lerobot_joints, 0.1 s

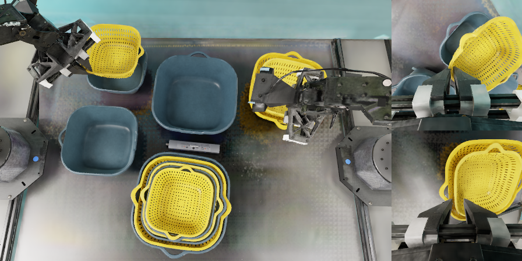R joints -13 -13 41 -14 61 6, 108 -226 121, 22 -3 -98, 95 -21 22, 20. L joints 44 -19 43 -1 51 -87, 197 260 135, 17 -19 -97, 64 -72 25, 2. Camera -129 12 716, 29 -2 -96, 2 -100 3
{"right_j1.pos": -13.0, "right_j2.pos": -12.7, "right_j3.pos": 41.3, "right_j4.pos": -14.2, "right_j5.pos": 60.7, "right_j6.pos": 6.0, "right_grip.pos": 32, "left_j1.pos": 44.1, "left_j2.pos": -18.7, "left_j3.pos": 43.3, "left_j4.pos": -0.9, "left_j5.pos": 50.5, "left_j6.pos": -86.7, "left_grip.pos": 3}

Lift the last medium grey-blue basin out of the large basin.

{"right_j1.pos": -13.5, "right_j2.pos": -11.3, "right_j3.pos": 41.5, "right_j4.pos": -14.6, "right_j5.pos": 60.5, "right_j6.pos": 5.9, "right_grip.pos": 33, "left_j1.pos": 44.1, "left_j2.pos": -18.3, "left_j3.pos": 43.5, "left_j4.pos": -0.5, "left_j5.pos": 50.6, "left_j6.pos": -86.6, "left_grip.pos": 0}
